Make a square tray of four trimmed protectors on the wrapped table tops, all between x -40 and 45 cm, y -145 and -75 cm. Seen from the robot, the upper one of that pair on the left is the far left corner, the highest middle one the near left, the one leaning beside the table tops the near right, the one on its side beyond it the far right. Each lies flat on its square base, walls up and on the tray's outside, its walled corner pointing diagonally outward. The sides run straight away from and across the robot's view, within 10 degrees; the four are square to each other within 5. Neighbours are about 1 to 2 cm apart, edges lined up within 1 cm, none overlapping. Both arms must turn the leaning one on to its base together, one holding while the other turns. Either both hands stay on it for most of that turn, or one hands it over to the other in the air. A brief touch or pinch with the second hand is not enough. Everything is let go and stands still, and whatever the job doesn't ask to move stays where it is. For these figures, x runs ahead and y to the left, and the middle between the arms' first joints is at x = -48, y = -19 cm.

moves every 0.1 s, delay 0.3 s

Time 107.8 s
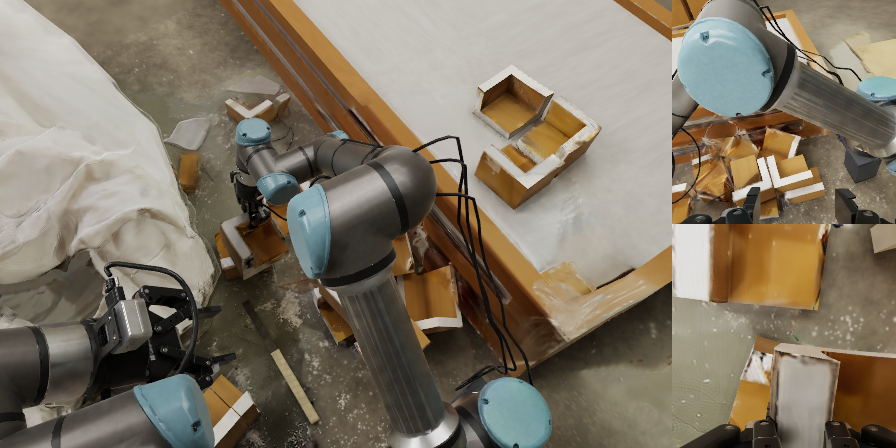C559 R445785419485598487557498418028 L466659301564568536538513408059

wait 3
R501492501
R502485502
R503467503
R503449504
R502432503
R501419501
R504411501
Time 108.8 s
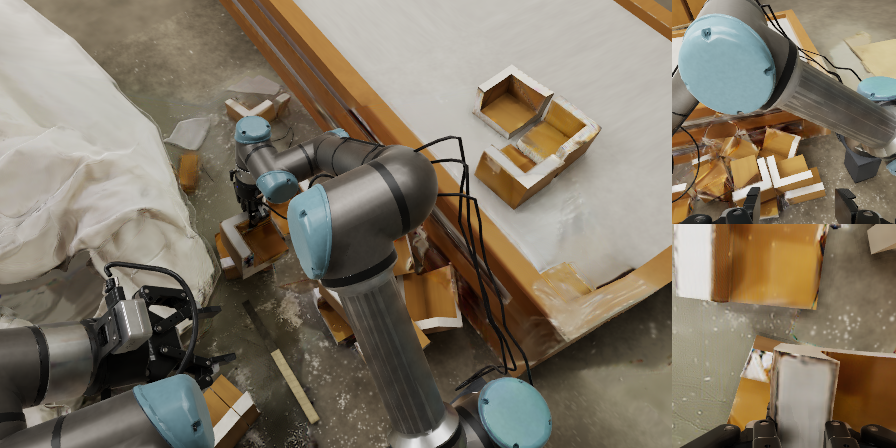C559 R445782419485598487557498418028 L466659301564568536538513408059

R504429501
R507427502
R519429507
R531426512
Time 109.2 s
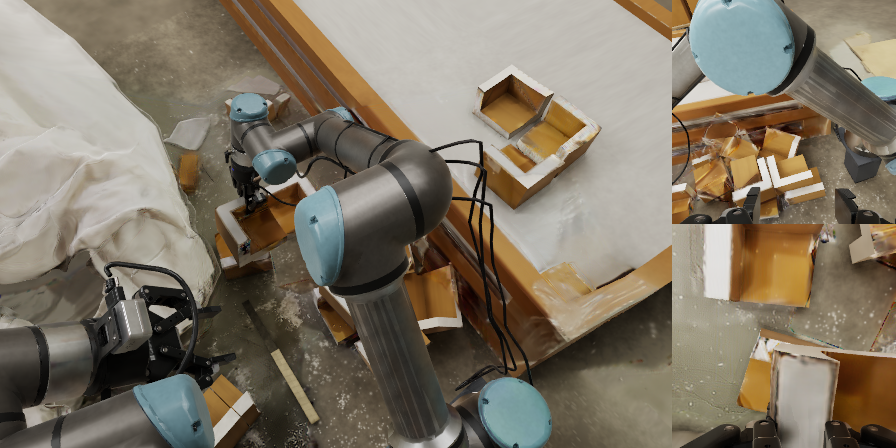C559 R445765420485598487557498418028 L466659301564568536538513408059

R543424516501499501490
R537441514
R542442516
R545441517
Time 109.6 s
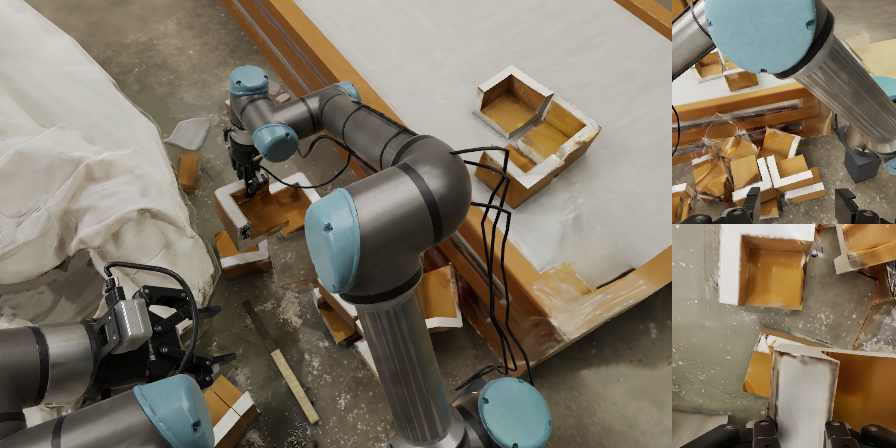C559 R449748421485598487557498418028 L466659301564568536538513408059

R550435519
R555430521501499501490
R543445516
R545443517
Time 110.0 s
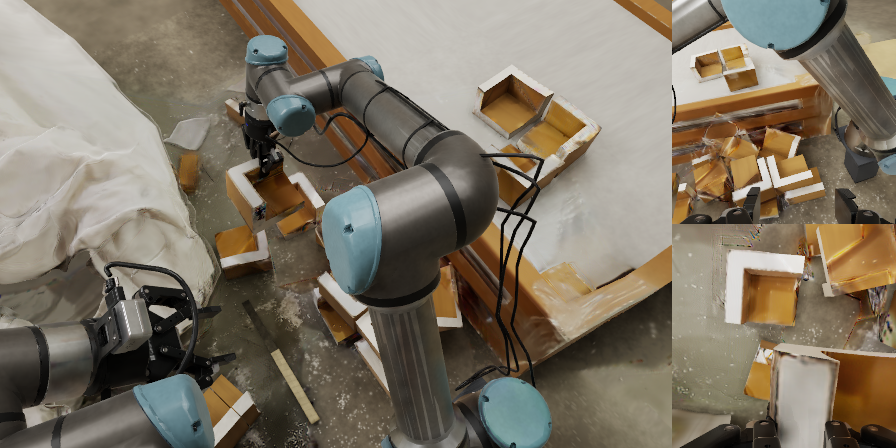C559 R459734425484598487558499419028 L466659301564568536538513408059

R532459512
R523471508
R514482505
R508490502
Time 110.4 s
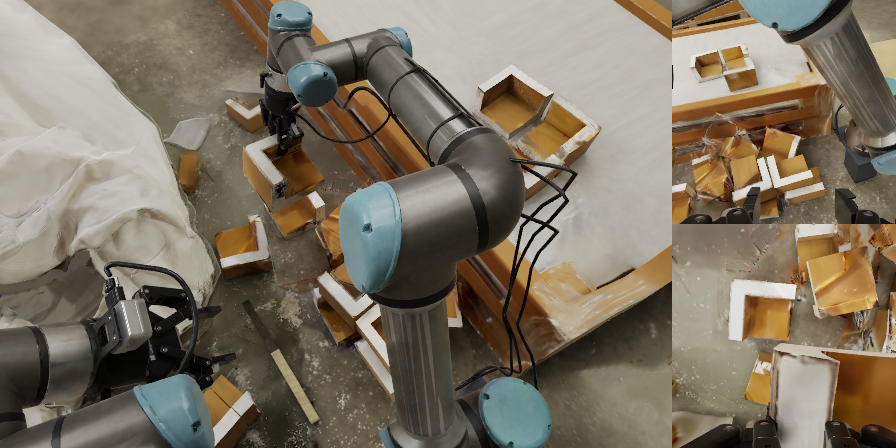C559 R470720429484598488559500419028 L466659301564568536538513408059

R504494501
R502496501
R501497501
R501498500
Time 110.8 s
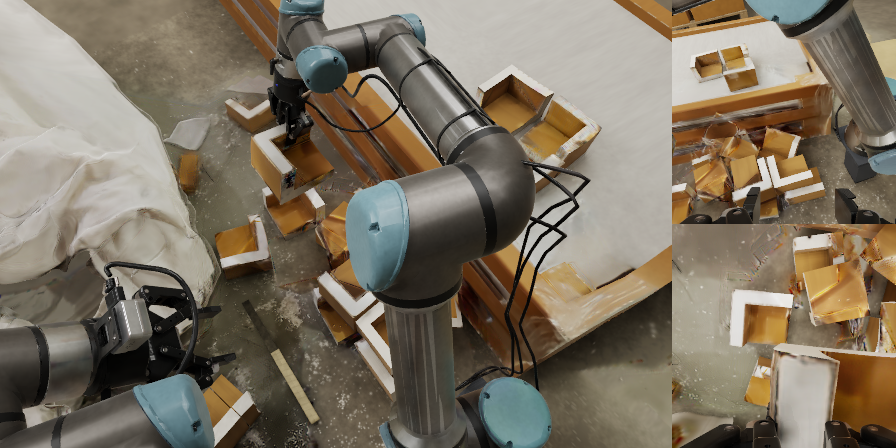C559 R474715431484598488559500419028 L466659301564568536538513408059

hold
hold
hold
hold
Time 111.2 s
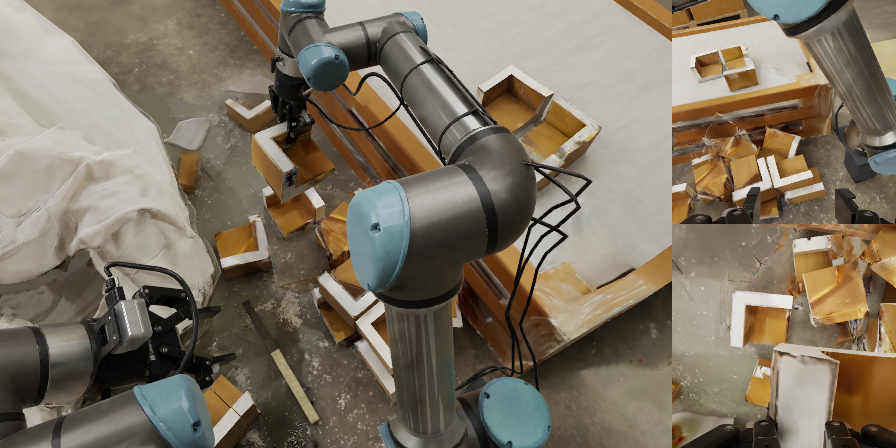C559 R474714431483598488559500419028 L466659301564568536538513408059

R499502500
R499502500
hold
hold
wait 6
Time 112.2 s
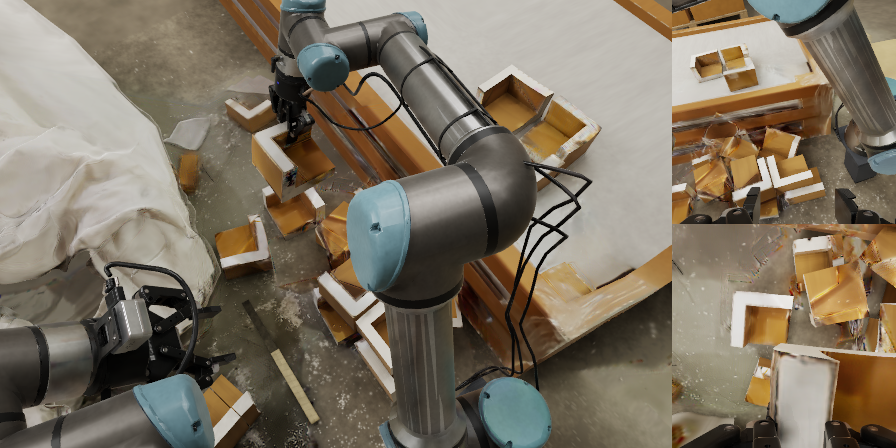C559 R474714431483598488559500419028 L466659301564568536538513408059

hold
R510501508
R536504528501499500490
R576510556501497501490
R625515583502496501490
R611513572501497501490
R586510553
R613514558501497501490
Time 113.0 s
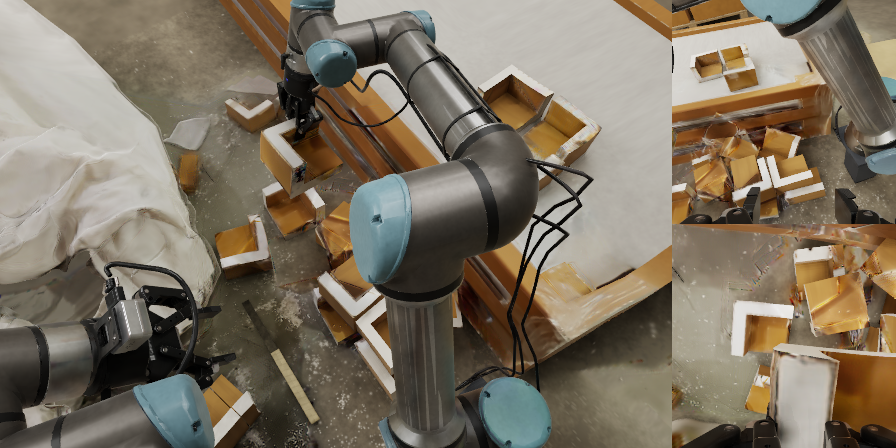C559 R482715437483598488559500420028 L466659301564568536538513408059

R650518565501496501490
R633516555501497501490
R604512540
R623515537501498501490
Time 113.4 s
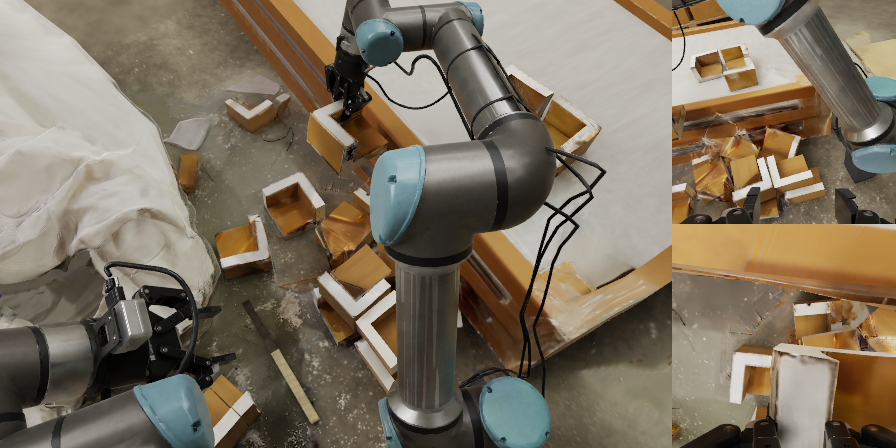C559 R507719453483598489562502421028 L466659301564568536538513408059

R643517534502497501490
R622515527501497501490
R626515522501497501490
R602512514
